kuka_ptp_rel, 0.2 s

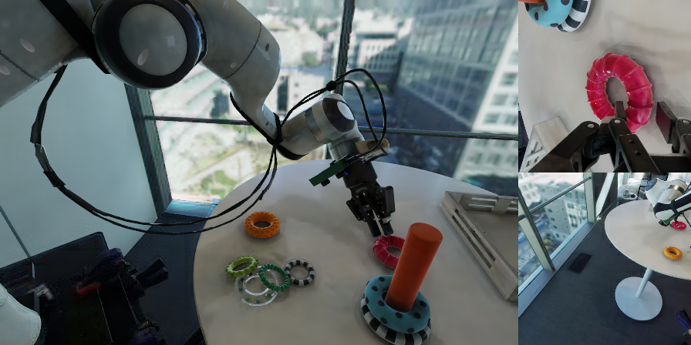R joints -4 61 -4 -66 -45 112 32, 705 -246 34, -17 -68 -71, 17 69 -70, 35. Camera 203 -437 432, 54 70 -47, 79 -61 0

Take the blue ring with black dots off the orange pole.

PTP_REL {A1 1.14, A2 -6.82, A3 -1.04, A4 -9.78, A5 -1.36, A6 1.77, A7 2.41}
GRIP(34.5)
